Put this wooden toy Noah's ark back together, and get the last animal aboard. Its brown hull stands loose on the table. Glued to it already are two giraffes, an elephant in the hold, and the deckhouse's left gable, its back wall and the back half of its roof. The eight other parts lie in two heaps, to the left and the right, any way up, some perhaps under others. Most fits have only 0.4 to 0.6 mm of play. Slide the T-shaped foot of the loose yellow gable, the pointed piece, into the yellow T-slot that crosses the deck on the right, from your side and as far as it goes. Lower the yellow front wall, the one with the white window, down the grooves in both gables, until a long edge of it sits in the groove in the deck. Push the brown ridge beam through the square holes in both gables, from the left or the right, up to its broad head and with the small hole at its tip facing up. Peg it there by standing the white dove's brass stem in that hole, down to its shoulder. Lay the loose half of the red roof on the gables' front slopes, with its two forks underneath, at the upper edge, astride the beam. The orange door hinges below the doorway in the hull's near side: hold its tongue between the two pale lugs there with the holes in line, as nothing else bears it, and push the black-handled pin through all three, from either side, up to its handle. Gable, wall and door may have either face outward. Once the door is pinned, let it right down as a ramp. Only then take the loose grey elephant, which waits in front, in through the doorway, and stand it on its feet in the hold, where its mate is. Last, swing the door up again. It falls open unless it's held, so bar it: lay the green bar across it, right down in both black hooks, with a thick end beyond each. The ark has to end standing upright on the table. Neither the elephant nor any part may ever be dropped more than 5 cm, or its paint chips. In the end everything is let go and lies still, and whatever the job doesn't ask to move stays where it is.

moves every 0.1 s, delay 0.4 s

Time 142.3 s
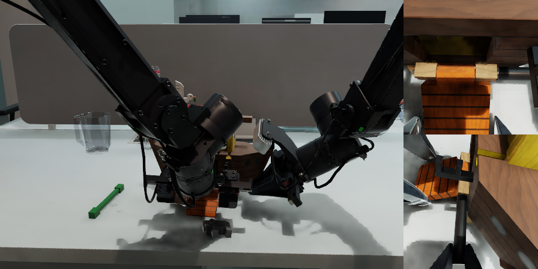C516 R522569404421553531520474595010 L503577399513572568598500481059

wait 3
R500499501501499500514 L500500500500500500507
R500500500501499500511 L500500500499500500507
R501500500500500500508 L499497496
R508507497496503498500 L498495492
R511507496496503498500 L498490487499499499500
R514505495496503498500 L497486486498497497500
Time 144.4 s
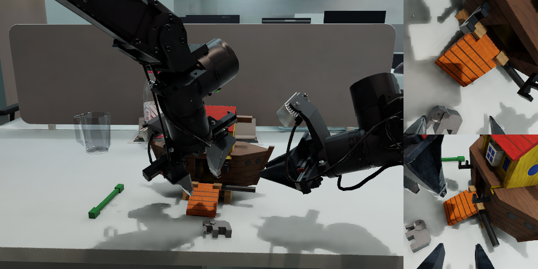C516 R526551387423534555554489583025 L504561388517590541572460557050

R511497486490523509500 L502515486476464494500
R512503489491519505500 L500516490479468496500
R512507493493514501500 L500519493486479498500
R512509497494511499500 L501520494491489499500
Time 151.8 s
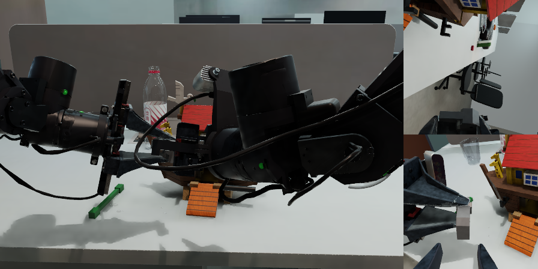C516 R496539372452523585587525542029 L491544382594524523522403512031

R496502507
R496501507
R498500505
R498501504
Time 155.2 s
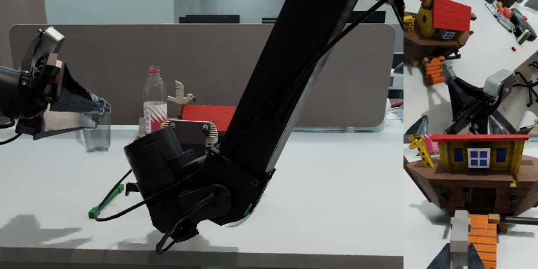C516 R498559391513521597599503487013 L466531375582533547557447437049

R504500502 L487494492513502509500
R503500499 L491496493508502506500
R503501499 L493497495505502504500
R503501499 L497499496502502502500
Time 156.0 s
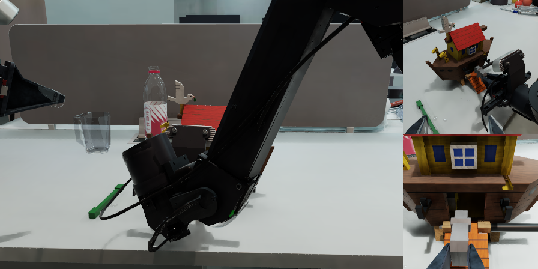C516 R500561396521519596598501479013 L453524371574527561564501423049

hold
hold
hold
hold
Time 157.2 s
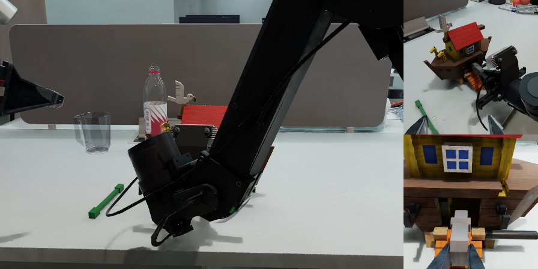C516 R503561400524519595597497476013 L453524371575528560563501422049

R497499512
R498498513
R498498509
R497499508
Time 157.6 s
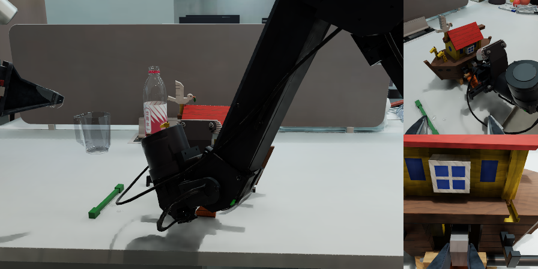C516 R504561406524519595597497476013 L453524371575528560563501422049

R497500508
R498500509
R498499507
R497499505
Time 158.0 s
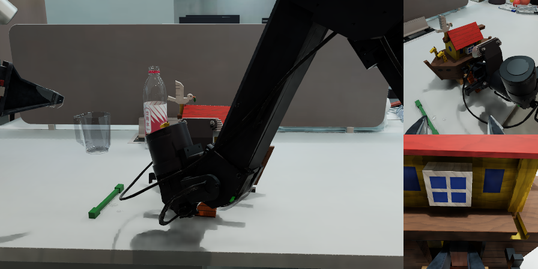C516 R505562410524520595597496476013 L453524371575528560563501422049

R496501504
R496500504
R497500503
R497500502
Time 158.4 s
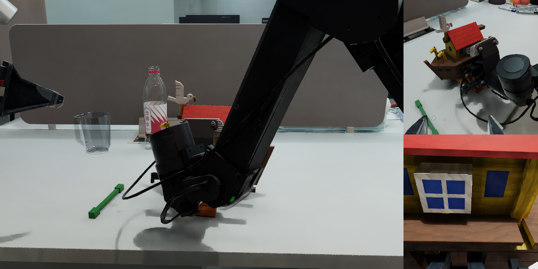C516 R505562412524520595597496476013 L453524371575528560563501422049

R497500502
R497500502
R497500502
R497500501
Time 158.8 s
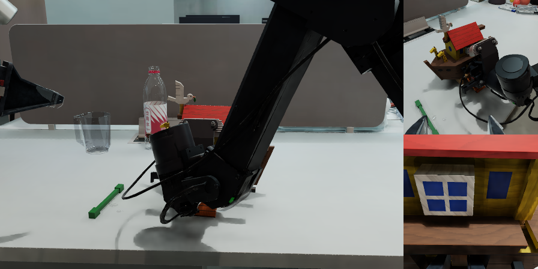C516 R505562413524519595597497476013 L453524371575528560563501422049

R498500501
hold
hold
hold
hold
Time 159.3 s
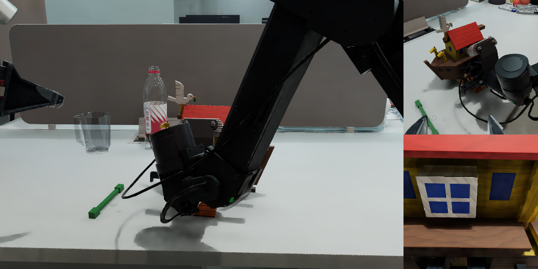C516 R505562413523519595597498477013 L453524371575528560563501422049

R500500500500500500514 L501510505498497501500
R500500500500501500507 L502519509496495502500
R500500498 L499534517491487505492
R501499497 L498543523488481507492
R501498494 L496550528483474509491
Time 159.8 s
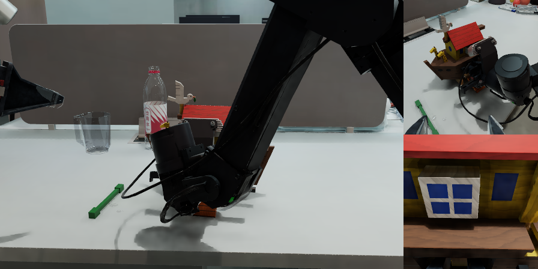C516 R505562413522519596597498478013 L453524371575528560563501422049

R501498492 L494553531480469511494
R500495485 L493552531480468512492
R500492480 L492549530482468511495
R499488471501498501505 L494540527488473509493
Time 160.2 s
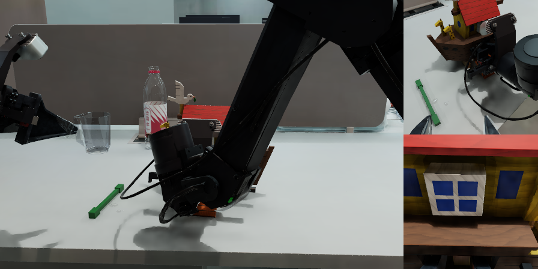C516 R504563413522520596598498478021 L455539376563542565573496432041

R501487465500495500505 L495535523491478507495
R510478460499488501510 L496527518495485504500
R520470457499483501507 L496521515498489502500
R528464463499478501510 L497514512500493501500
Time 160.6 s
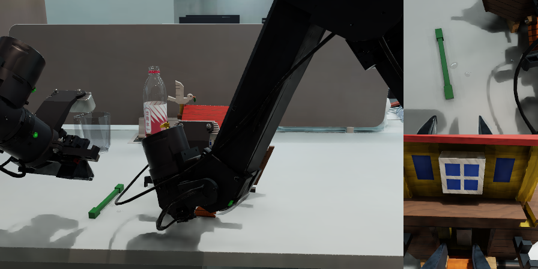C516 R503562407521520596598497480021 L455561385531569565592495462032

R532464469498474501507 L497508509502495501500
R536465473498472500510 L497502506502497501500
R538468474498471498507 L496500504502498501500
R536472474497472497510 L497499502
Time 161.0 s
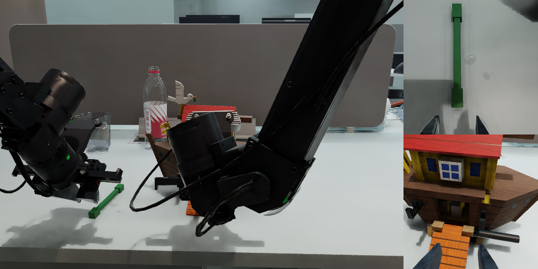C516 R508554391503523597600496498032 L455572390516577562597498477029

R534475472496473496508 L497499502
R530482473496477495500 L497500501
R525488475495481495500 L497499501
R519490481496487497500 L497500501
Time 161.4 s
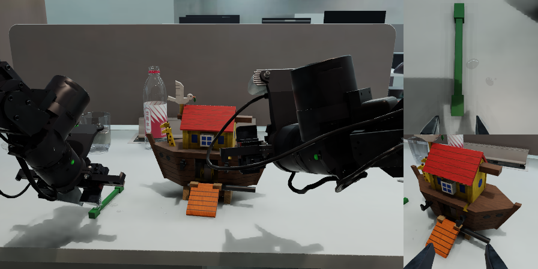C516 R523538381470523592595500531044 L455574392515577563598498478029

R514491484497489498500 L498500500
R510494489498493499500
R506495491499495500500
R502497495
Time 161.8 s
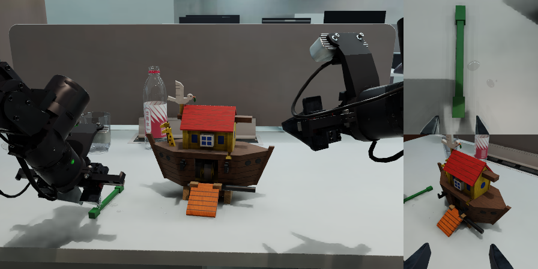C516 R536529372449527581584499554049 L454574392515576563598498479029

R499498498
hold
hold
R500498500
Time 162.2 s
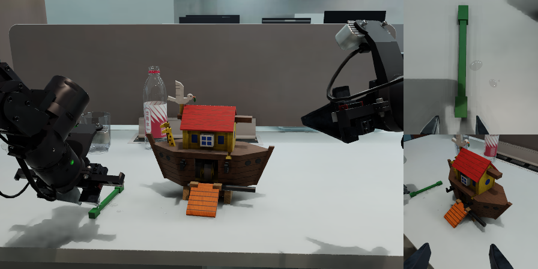C516 R539527369443529577580499560049 L454574392514576563598499480029

R500498500
hold
hold
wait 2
L500506502
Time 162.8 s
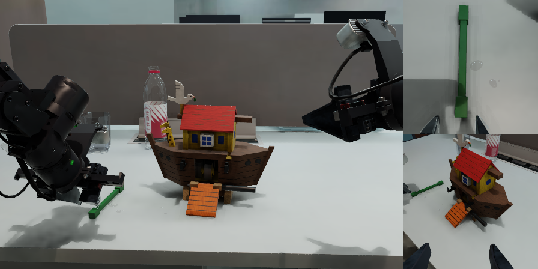C516 R539526368442529576580499560049 L454574392514576564598499480029

L500510503
L501509502
L501507503
L501508503
L500509503
L500508503
L500507503
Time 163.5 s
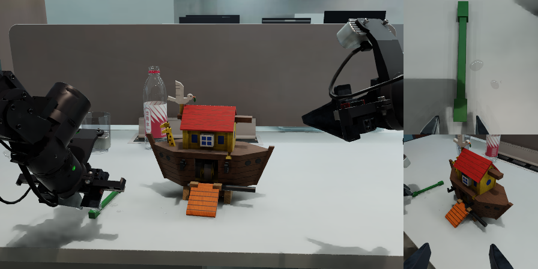C516 R539526368442529576580499561049 L454576393514576564598499480029

L501507502
L501505501499500500471
L501503500499500500471
L500501500500501500485
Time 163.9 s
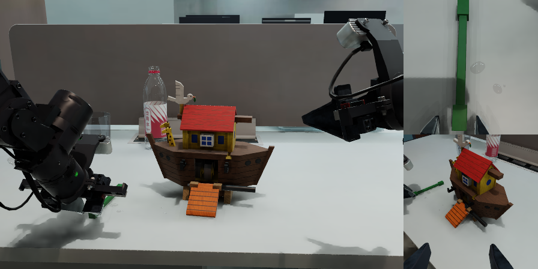C516 R539526368442529576580499561049 L454579394514576564598499480029

L500501500500501500489
L501501500500501500489
L501501500499501500489
hold
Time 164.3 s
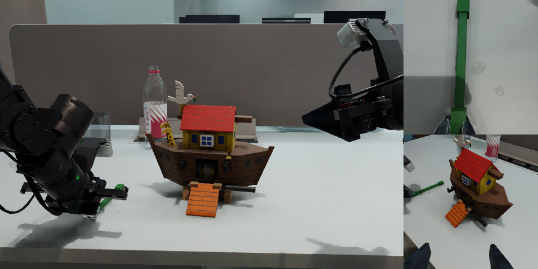C516 R539526368442529576580499561049 L454580395513576564598499480011

hold
hold
hold
R496507504500500500491 L500495499
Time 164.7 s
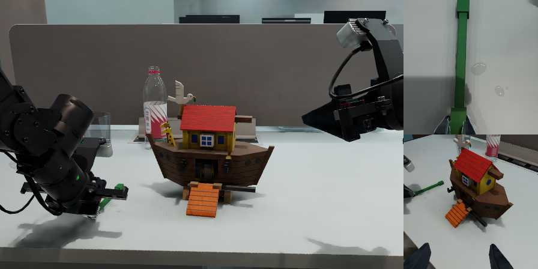C516 R539526368442529576580499561049 L454580395514576564598499480011

R492515509499500500491 L501490499
R487526517499501499484 L501481499500502500490
R483532522500502499488 L500475499501504500490
R479536527500502499484 L502467493501515500490
R477537530501502499489 L502464487500524500490
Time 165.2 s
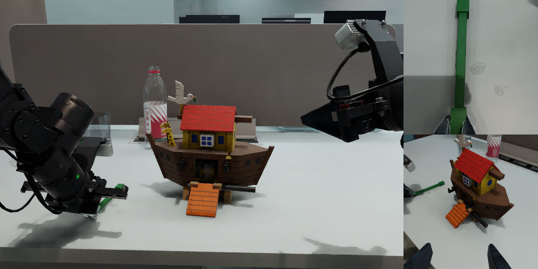C516 R538528369441530575579499561044 L454580395514576563598499480011

R475537530501502499484 L506461483499534501490
R475536530502502500489 L509461479499541501490
R476534530502502500484 L517464483500545501490
R476531530502502500489 L524468488500547501490
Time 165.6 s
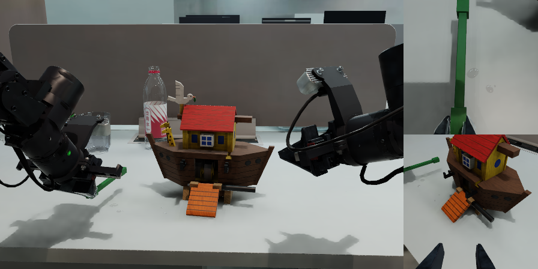C516 R531543377443536574579499562024 L454569393521575562595499469011

R479526527 L531478499500547500490
R483523522 L536486507499547500490
R486516518501501501500 L534492516500545500490
R488512515 L530494521500543499490
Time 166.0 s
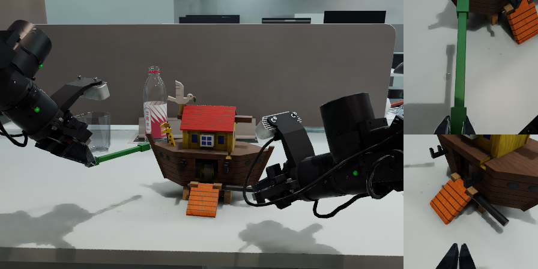C516 R521561388444540572579499562001 L457553389548575545569499428011

R492507510 L523498521500536498490
R495506506 L518501518499530498490
R498501504 L513505512499521498490
L510508507498515498490
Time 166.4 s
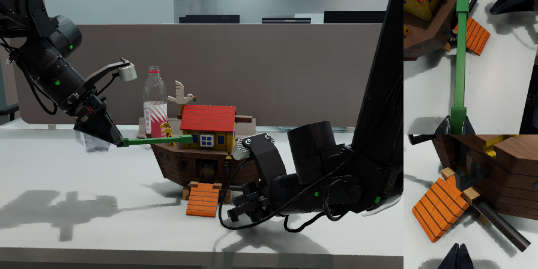C516 R515570397444540573579498562000 L469548396563577512519500402011

L506507501498508498490
L505506497498504497490
L504501496499502497490
L504499497499501497490
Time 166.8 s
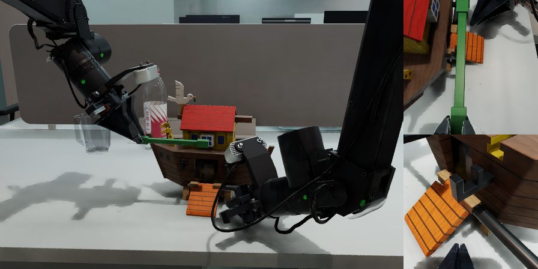C516 R513572399444540573579498562000 L474551406563577491485500401011

L504498497
L504497497
L504497497
L504497497
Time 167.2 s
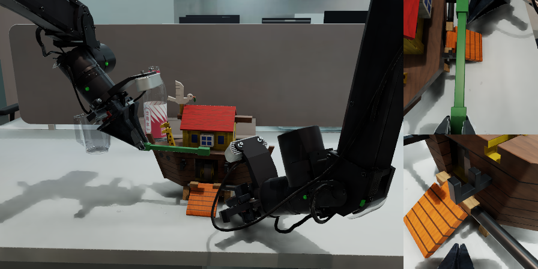C516 R513572399444539573579498561000 L474553406563577487480499402011

L503497497
L502498498
L501499498
hold
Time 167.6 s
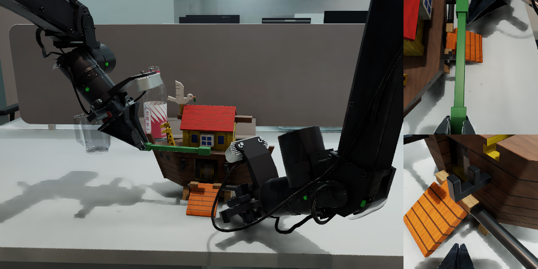C516 R513572399445539573579498561000 L475553406564576487480499402011

hold
hold
hold
R495504505
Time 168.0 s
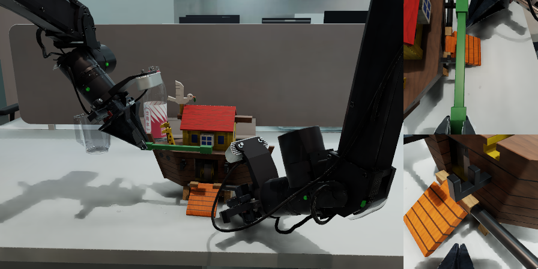C516 R513572399445539573579498561000 L475553406564575486480499402011

R490509511 L500500500
R488507514
R488502514
R492498507501502501500
R496499498500504501500
R496494492503511503500
R495489489506516505500
